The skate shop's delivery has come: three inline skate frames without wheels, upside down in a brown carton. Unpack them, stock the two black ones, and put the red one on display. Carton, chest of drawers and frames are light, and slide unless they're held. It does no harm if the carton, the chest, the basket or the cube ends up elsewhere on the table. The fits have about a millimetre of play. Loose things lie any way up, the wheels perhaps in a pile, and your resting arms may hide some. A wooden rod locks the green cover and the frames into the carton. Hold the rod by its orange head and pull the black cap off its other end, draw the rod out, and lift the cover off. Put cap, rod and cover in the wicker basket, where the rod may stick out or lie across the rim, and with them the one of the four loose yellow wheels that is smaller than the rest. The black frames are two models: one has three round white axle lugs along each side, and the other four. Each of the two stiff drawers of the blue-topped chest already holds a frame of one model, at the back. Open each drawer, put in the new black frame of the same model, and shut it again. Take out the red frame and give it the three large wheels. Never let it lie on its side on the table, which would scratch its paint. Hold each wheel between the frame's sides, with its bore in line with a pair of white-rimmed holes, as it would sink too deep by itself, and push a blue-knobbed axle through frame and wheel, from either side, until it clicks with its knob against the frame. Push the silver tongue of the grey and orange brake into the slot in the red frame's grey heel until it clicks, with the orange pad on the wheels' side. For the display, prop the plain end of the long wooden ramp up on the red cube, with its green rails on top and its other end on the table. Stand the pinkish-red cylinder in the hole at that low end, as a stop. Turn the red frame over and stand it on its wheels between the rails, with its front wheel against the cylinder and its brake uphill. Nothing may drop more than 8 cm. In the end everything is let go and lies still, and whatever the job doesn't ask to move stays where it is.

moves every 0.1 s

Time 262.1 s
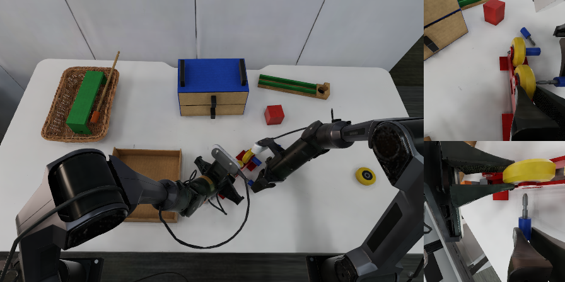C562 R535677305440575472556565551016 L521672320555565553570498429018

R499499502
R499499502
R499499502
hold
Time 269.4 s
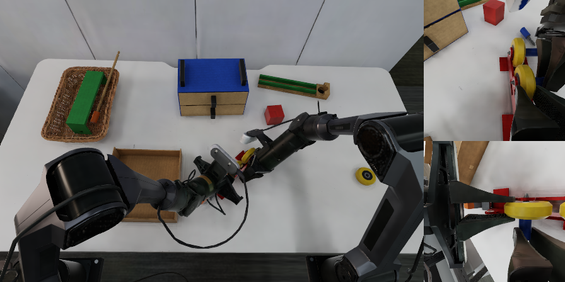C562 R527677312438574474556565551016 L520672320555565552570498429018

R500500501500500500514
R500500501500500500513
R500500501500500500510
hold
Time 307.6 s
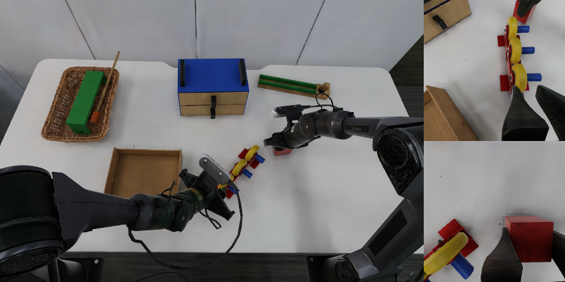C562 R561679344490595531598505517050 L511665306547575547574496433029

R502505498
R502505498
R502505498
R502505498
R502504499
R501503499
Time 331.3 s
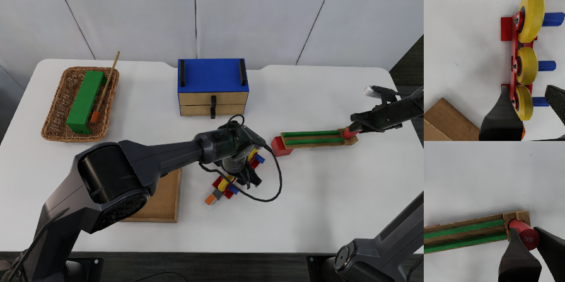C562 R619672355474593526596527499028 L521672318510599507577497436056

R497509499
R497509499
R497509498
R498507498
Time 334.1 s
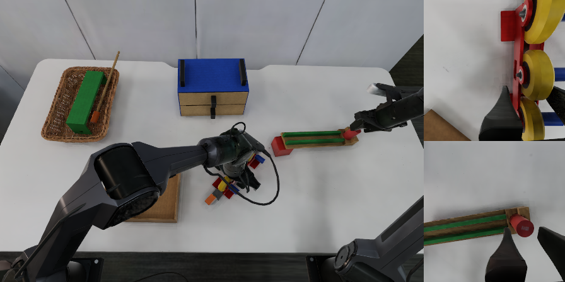C562 R619667353473593525596528500045 L522680318509599507577497436056

R506489498 L500507501
R505491498 L499505500
R505492498 L499503501
R505493498 L500502501
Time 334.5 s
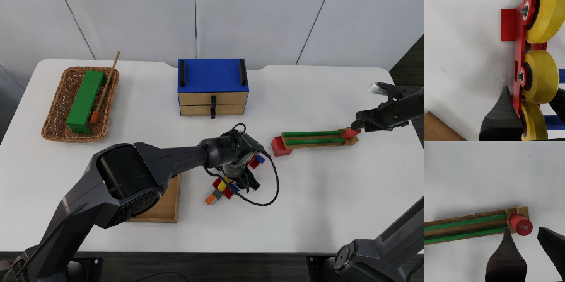C562 R619666353473593525596527500045 L522681318509599507576497436056

R505493499 L499502500500499500460
R505494499 L499502501500499500460
R503496500 L499502500500499500460
R501498500 L500502500500499500474
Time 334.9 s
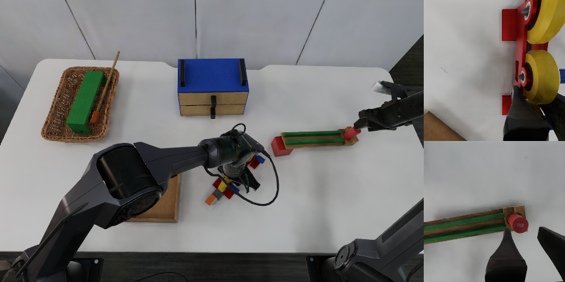C562 R621664353474593526596527499045 L522681318509599507577497436027

L500502500500499500474
L499502500500499500474
hold
hold
hold
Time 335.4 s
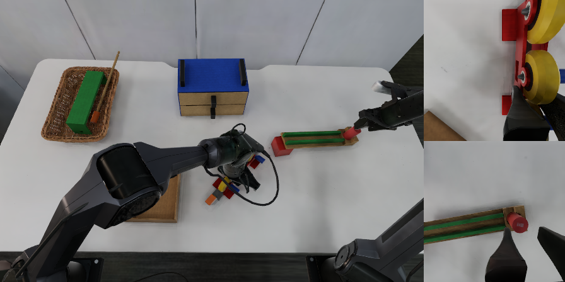C562 R621664353474593526596527499045 L522681318509599507577497436027

hold
R489499498500497500500 L500495500
R477498497499494500500 L499489500
R453497493499488501500 L499481500
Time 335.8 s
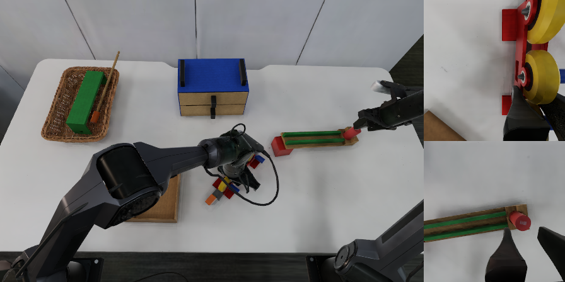C562 R617663352473593525596527501045 L522681318509599507577497437027

R433497491499483501500 L499473500
R421497489499479502500 L497470503495494498490
R418496489499478502500 L497467507491489494490
R418496489500478502500 L498461515483478487490
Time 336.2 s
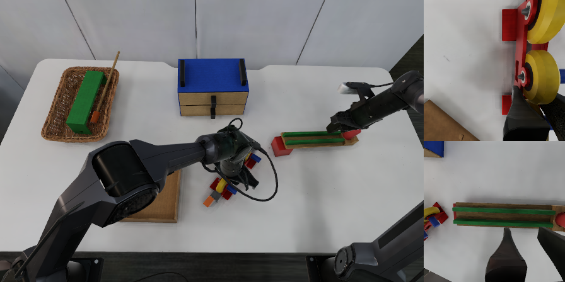C562 R593661347467593516593529523045 L519679317509600500583493444027

R417495489500478502500 L496456521477469483490
R417495489500479502500 L496452524473464480490
R417495488499479503500 L496450523472462479490
R419495488499481503500 L498449521472462478490
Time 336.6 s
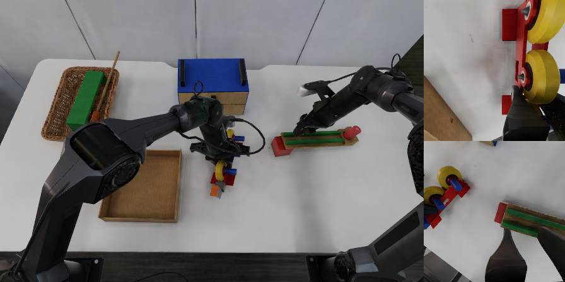C562 R569658344463593508585530544045 L514674323527595482594470483027

R420495487498483504500 L498448520472462478490
R430497489493496508500 L499451520471463477490
R440499493488509512500 L498454519471463477490
R452503498481525517500 L498459519471463477490
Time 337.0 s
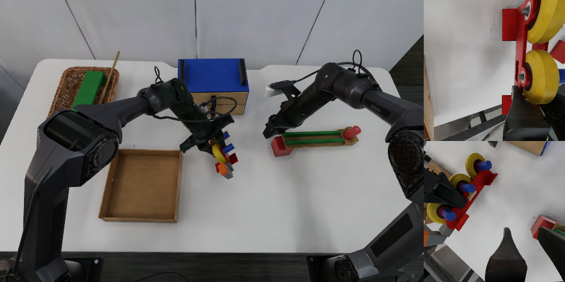C562 R544656340455589499579540546045 L511665331559576475577455545027

R461506501476535520500 L497464519471463477490
R464507502471539521500 L495469519470462477490
R465506504469540521500 L494472520470462477490
R467506504466539521500 L494475520470462478490
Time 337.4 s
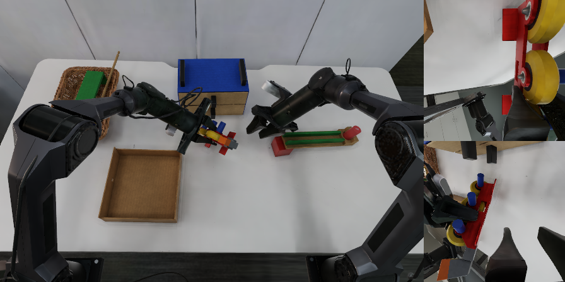C562 R532658341437577498577563494045 L508660337583554488536463586027

R467506504465539521500 L493478519469463479490
R467506504462537520500 L495480515475470482490
R468507503460536520500 L498482511481478485490
R468508502458534520500 L502483505490488489490
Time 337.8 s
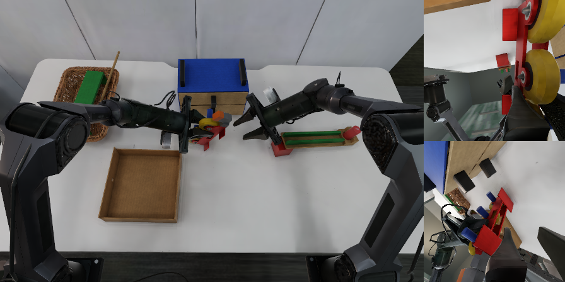C562 R522658343422562500550563440045 L505659342591540508498486599027

R467508501456533520500 L504483501497496492490
R467508501455531519500 L505483499501500494490
R466507501455530519500 L506483498502502495490
R471506499463523516500 L506483498502502495490
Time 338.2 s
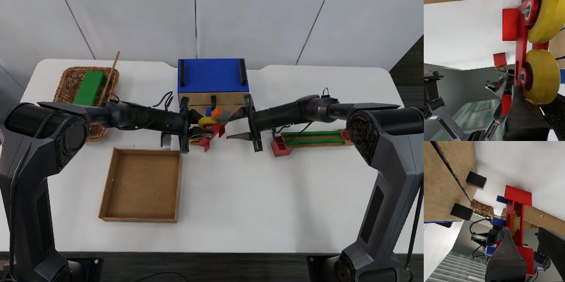C562 R512660345412548505511531406045 L504659342592539510494489599027

R477505498471517512500 L506483498502502495490
R486504497482509508500 L505484498502502495490
R492504496490504504500 L505484498502502495490
R495504494494501502500 L505485500503502496490
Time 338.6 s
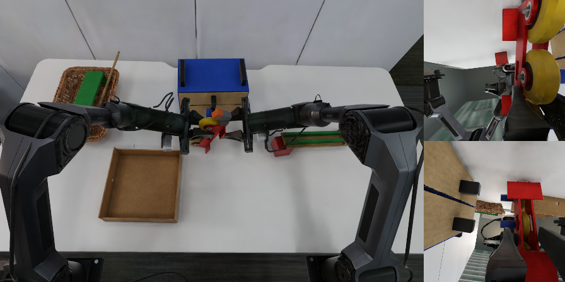C562 R508660346410543508498515401045 L505658341592538509495490599027

R496505494496500502500 L503487502503501496490
R496505494496500502500 L502489503502500497490
R496505493497500501500 L501493504
R497504494497500501500 L500496503
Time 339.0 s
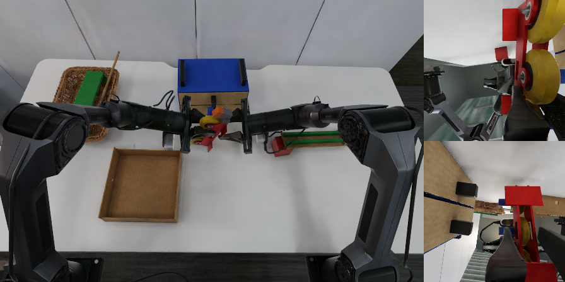C562 R508661345410542507498512401045 L506655341593535509495489599027

R498502496 L499498503
L499499502
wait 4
R496502500
R492505500
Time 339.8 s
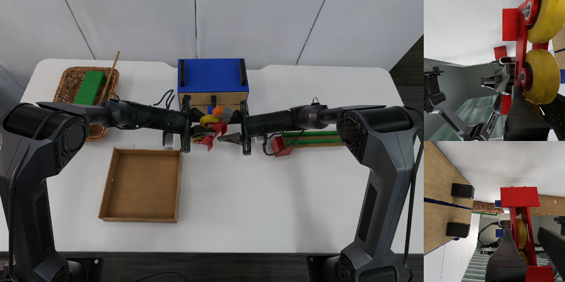C562 R507661344409542507498511401045 L506655342593535509495488599027

R489507500
R488507501501500500500
R490506503
R491505505
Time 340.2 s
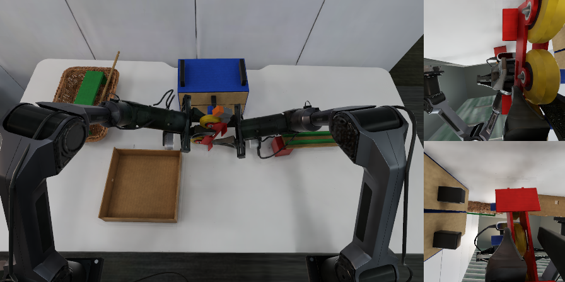C562 R503664342409541505498508400045 L506655342593535509495488599027

R493504506
R493503506
R493503506
R494502507
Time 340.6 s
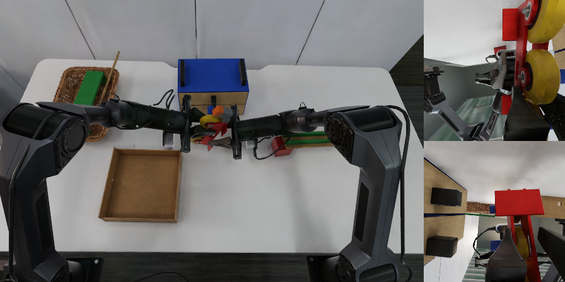C562 R500665342409541505498508400045 L506655342593535509495488599027

R496501507
R498500507
R500500506
R500500506
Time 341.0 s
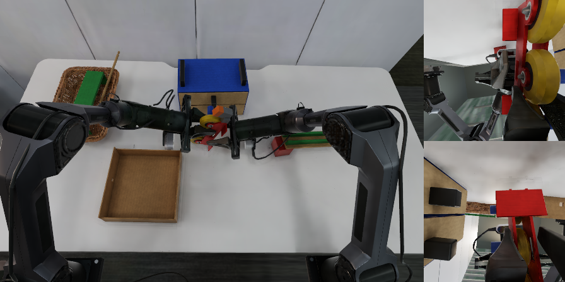C562 R500665342409541505498509400045 L506655342593535509495488599027

R500500506503500500460
R500500504502500500460
R500500502501500500472
R500501500501500500474
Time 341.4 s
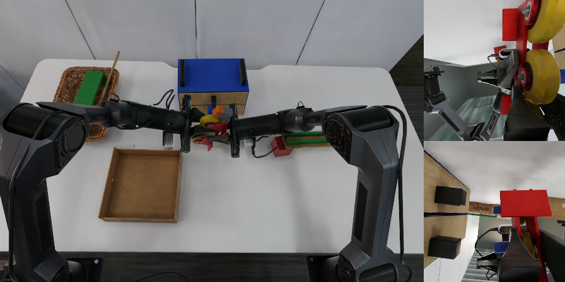C562 R500665344409541507498510401028 L506655342593535509495488599027

R500501500501500500474
R500500500500500500474
hold
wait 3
L500500500500500500514
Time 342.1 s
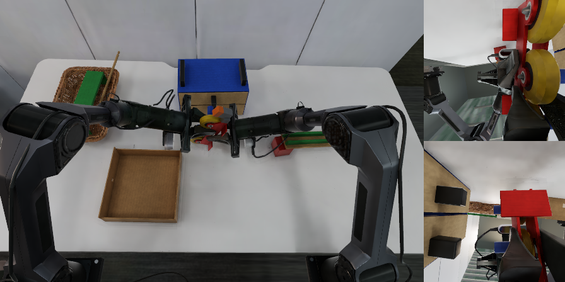C562 R500665344409541507497511401028 L506655342593535509495488599028

L500500500500500500514
L500500500500500500511
R499495499 L499506499
R499494498 L500507499
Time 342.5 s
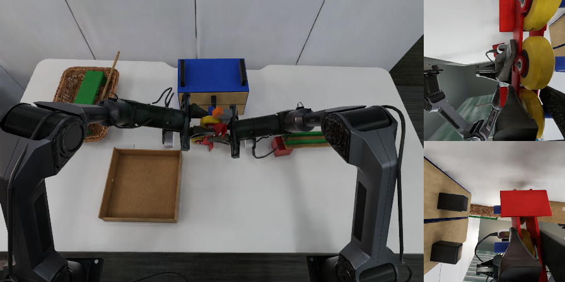C562 R500667344410543507497510401028 L506653342594533509495487599040

R499495498 L500506499
R499495499 L495504498
R499495499 L489502498
R499495499 L480499498
R499496500 L473497496
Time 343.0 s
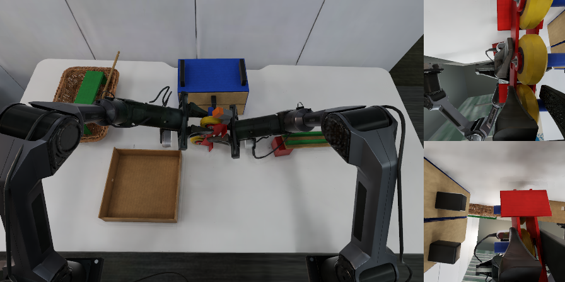C562 R500667343410542507498510401028 L503651342594533510495486599040

R510491501502499496490 L476500496
R520485501504499492490 L483504496499501503500
R541474503506500482490 L491507496498501503500
R559466506509501474490 L494509497498500503500
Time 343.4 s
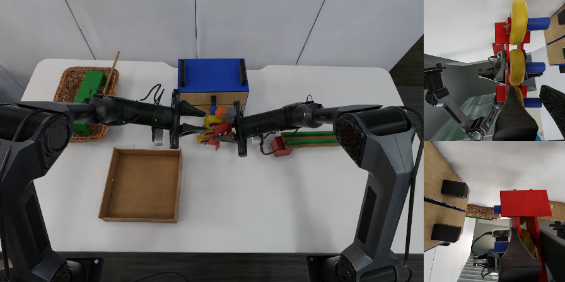C562 R507661342415552505503515401028 L499649342594533509495486599040

R572462509510502469490 L495509497498500503500
R577461509511503467490 L495508497498500503500
R577461509511503467490 L495508497498500503500
R577460512512503467490 L496508498
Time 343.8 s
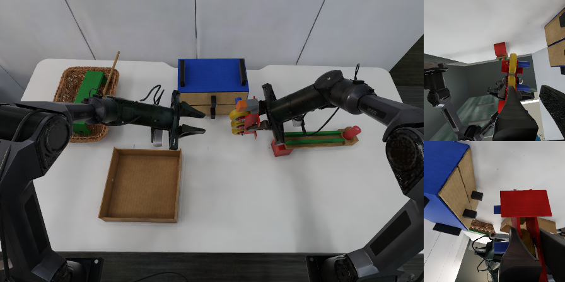C562 R531648343437577511513524404028 L499650341594534508496487599040

R577468512510504466490 L497506500
R578478512508505465490 L498504501
R580499513504507462490 L499503501
R582515514502509460490 L499502500
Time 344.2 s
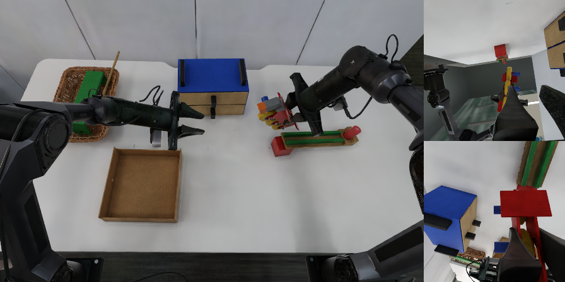C562 R555643344473595514522521405028 L498651341593535508496487599040

R583525516501511458490
R583528517500511458490
R582530518500510458490
R579528519501508458490
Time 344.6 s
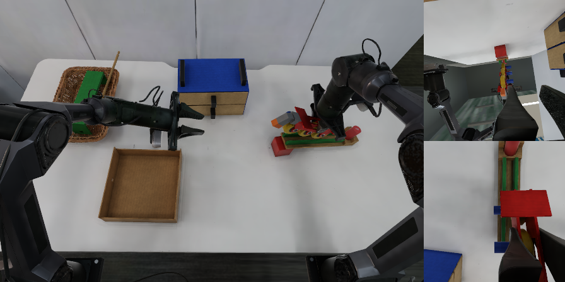C562 R583654344521597508517504402028 L498651341593535508496488599040

R563521519502505466490
R548516518503502474490
R526508516504499486490
R512503514505498493490
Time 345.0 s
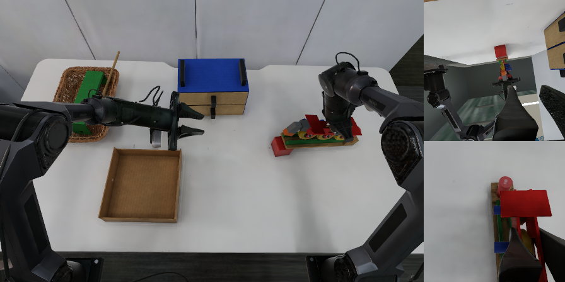C562 R598659346547588505512499401028 L498651341593535508496488599040

R504501513505497498490
R501501512505497499490
R501501512504496499490
R501501512504496499490
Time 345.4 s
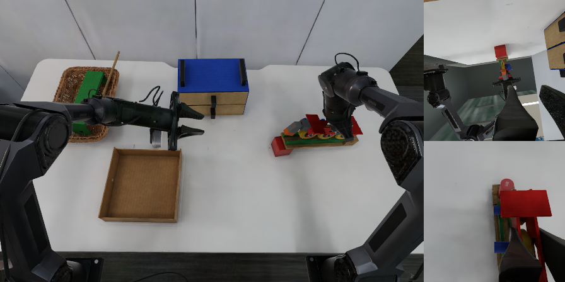C562 R598659347548588506513500401028 L498651341593535508496488599040

R501501510504497500490
R500500506502498500490
R500500503
hold
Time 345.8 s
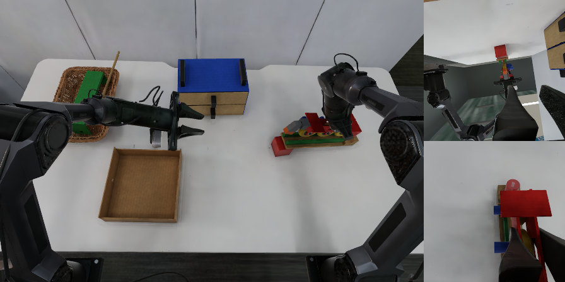C562 R598659349547588510515503401028 L498651341593535508496488599040

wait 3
R501502500501500501490
R502504500501500502490
R502509499501500504490
R502512498501500505490
R502512497500501504490
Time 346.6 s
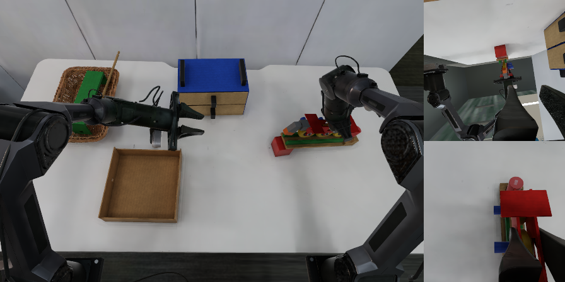C562 R598661350545589511516504401028 L498651341593535508496488599040

R501510497500501503490
R499507500
R499506503
R499505502
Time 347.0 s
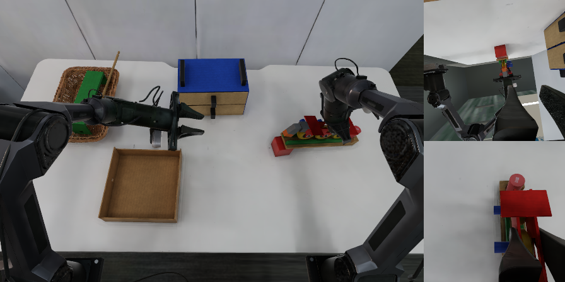C562 R598663350544589511516504401028 L498651341593535508496488599040

R499503502
R500502499
R500502497
R501504498
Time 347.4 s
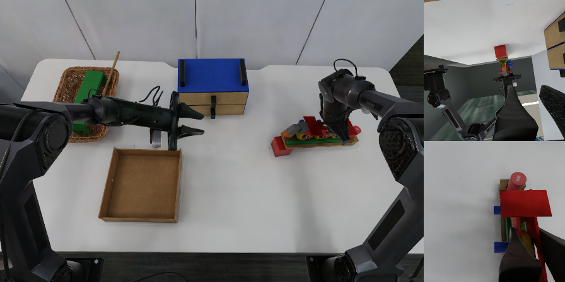C562 R598665350544589511517504401028 L498651341593535508496488599040

R501505498
R502505500
R503506500
R503507500
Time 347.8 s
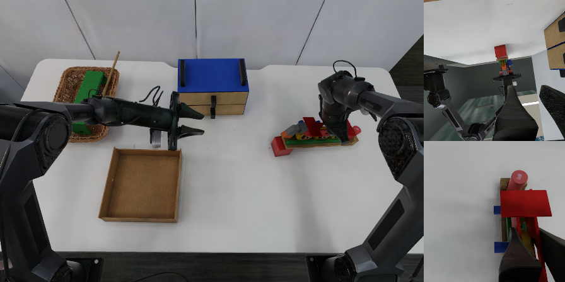C562 R598666350543590511517504401028 L498651341593535508496488599040

R504506499
R503504499
R502503499
R501503499
R501503499
R501503499
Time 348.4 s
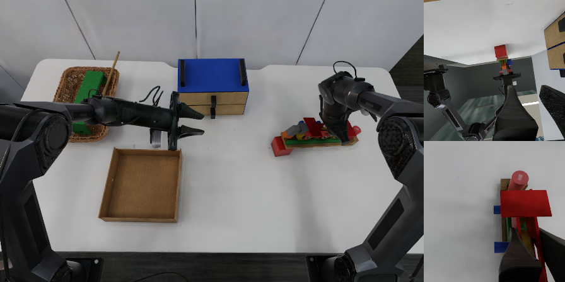C562 R599666350543589511516504401028 L498651341593535508496488599040

R501502499
R501502499
hold
hold
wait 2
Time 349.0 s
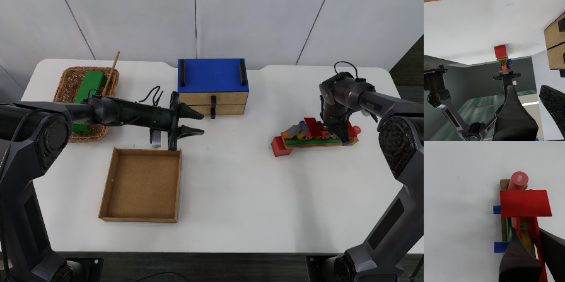C562 R599667350543590511516505401028 L498651341593535508496488599040

R499501499499500500515
R499501499499500500515
R499501499499500500512
hold
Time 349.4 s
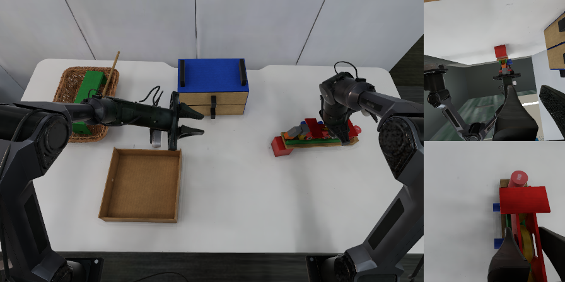C562 R599667350543590511516505401041 L498651341593535508496488599040

hold
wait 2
R498495499
R496490499
R492478498
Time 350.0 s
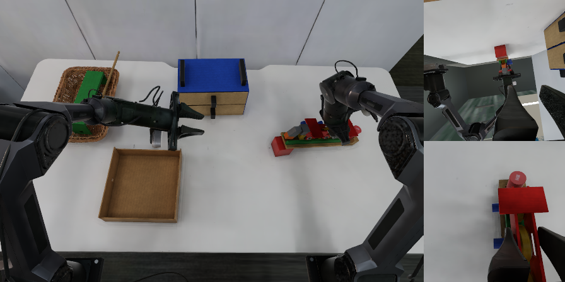C562 R599665350543590510514504401041 L498651341593535508496488599040

R487466498
R487455499
R490451499
R494462498
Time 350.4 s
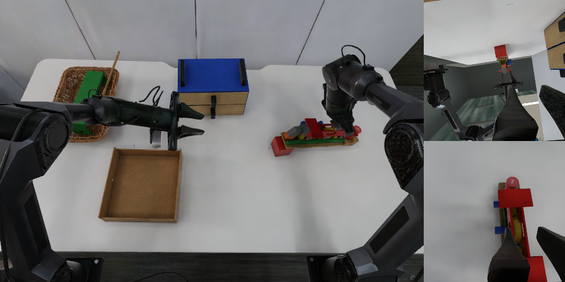C562 R596653350544589510514504401041 L498651341593535508496488599040

R497473498
R498486498
R498492499
R498495499
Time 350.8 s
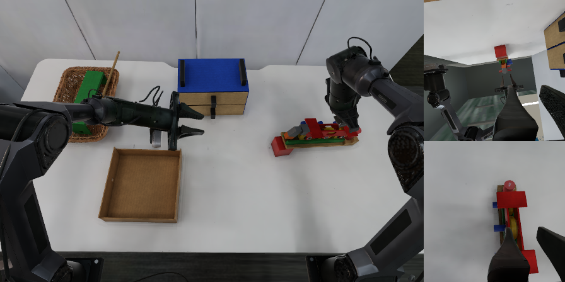C562 R596649349544590509514503401041 L498651341593535508496488599040

R498495500
R498495500
R498495500
R498496500
R499497500
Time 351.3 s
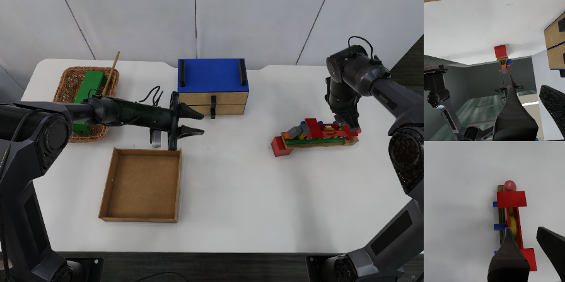C562 R595648349543590510515504401041 L498651341593535508496488599040

hold
hold
hold
hold
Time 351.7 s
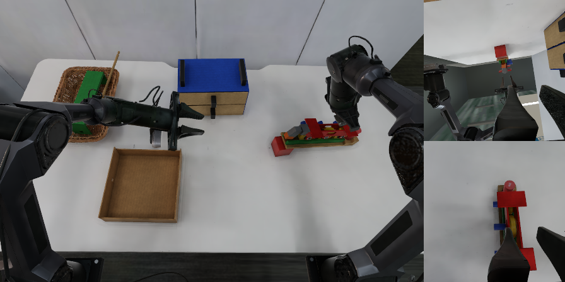C562 R595647349543590510515504401041 L498651341593535508496488599040

hold
hold
hold
hold
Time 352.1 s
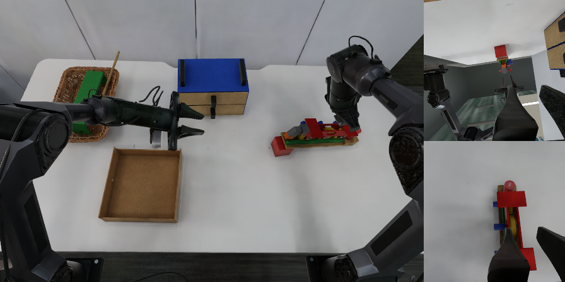C562 R595647349543590510515504401041 L498651341593535508496488599040

hold
hold
hold
hold
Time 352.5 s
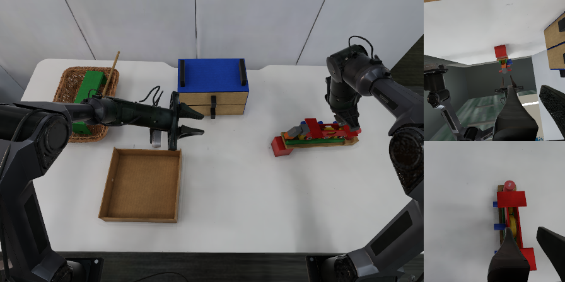C562 R595647349543590510515504401041 L498651341593535508496488599040

done
